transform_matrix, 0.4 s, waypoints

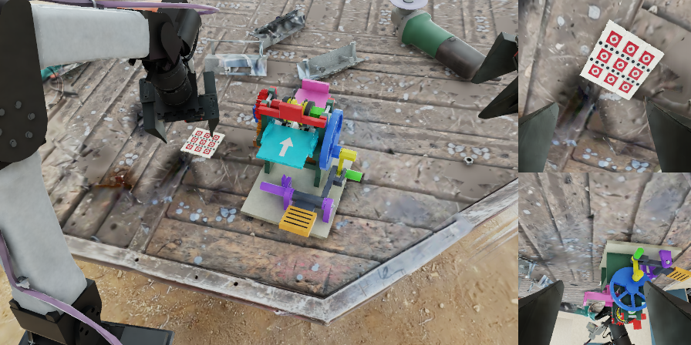R 396 -247 174, 1 26 -96, -100 6 0, 78. L 392 254 61, 34 12 -93, 28 -96 -2, 86. Camera -82 1 558, 61 15 -78, 15 -99 -8
right matrix: -0.060 -0.998 0.013 0.396 -0.963 0.061 0.263 -0.247 -0.263 0.003 -0.965 0.174; gripper: 0.078
left matrix: 0.895 0.284 0.344 0.392 0.257 -0.959 0.122 0.254 0.365 -0.020 -0.931 0.061; gripper: 0.086

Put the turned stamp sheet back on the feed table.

right matrix: -0.062 -0.998 0.013 0.395 -0.964 0.063 0.259 -0.247 -0.259 0.003 -0.966 0.174; gripper: 0.077
left matrix: 0.861 -0.221 0.459 0.387 -0.204 -0.975 -0.086 0.255 0.466 -0.019 -0.884 0.069
